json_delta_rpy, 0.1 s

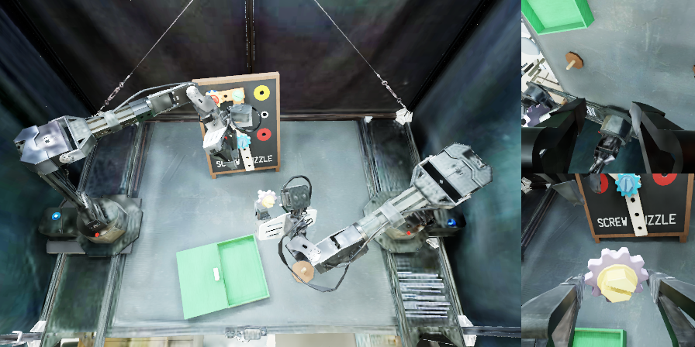R -13 -42 248, 77 43 -46, 33 -90 -30, 54. L 116 46 233, -44 -47 -77, 89 -13 -43, 38. Camera -286 -20 962, 44 -1 -90, -1 -100 0

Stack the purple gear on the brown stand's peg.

{"right": {"grip": 0.21}, "left": {"position": {"x": -1.9, "y": -0.9, "z": -2.2}, "rotation": {"roll": 0.3, "pitch": 3.8, "yaw": 1.9}, "grip": 0.67}}
